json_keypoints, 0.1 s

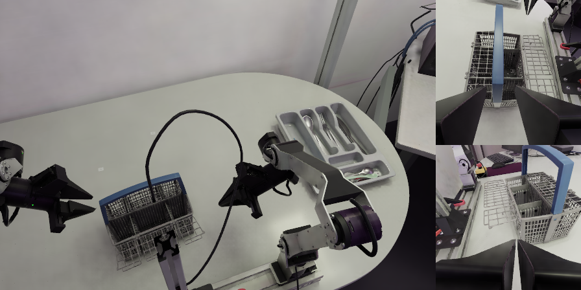R 183 -165 156, 9 82 -56, 99 -15 -6, 4. L 250 148 227, 5 -65 -76, -100 -9 1, 39. Camera -213 -5 867, 62 -23 -75, -34 -94 0
{"right": {"points": [171.9, -263.3, 223.6, 171.0, -162.7, 157.1, 194.4, -166.4, 155.6]}, "left": {"points": [244.5, 225.9, 317.6, 220.9, 145.0, 227.2, 279.5, 150.1, 226.5]}}

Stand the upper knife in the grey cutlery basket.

{"right": {"points": [179.9, -293.4, 228.2, 179.6, -195.3, 156.8, 213.3, -204.1, 153.2]}, "left": {"points": [234.6, 267.6, 325.7, 216.0, 182.3, 238.1, 275.8, 191.1, 237.6]}}
